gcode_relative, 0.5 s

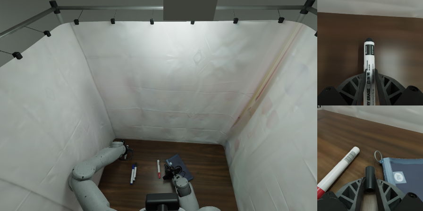R 432 -44 15, 75 40 -54, 46 -89 -1, 16. L 558 288 54, 42 -4 -91, -5 -100 2, 16. Camera -64 -1 1250, 69 1 -72, -1 -100 -2

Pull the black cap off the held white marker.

T1 G91 G1 X-0.4 Y0.2 Z-0.8 A-0.1 B0.1 C0.0 S0.0
T2 G91 G1 X5.1 Y24.7 Z-35.7 A0.4 B0.4 C-1.8 S0.0
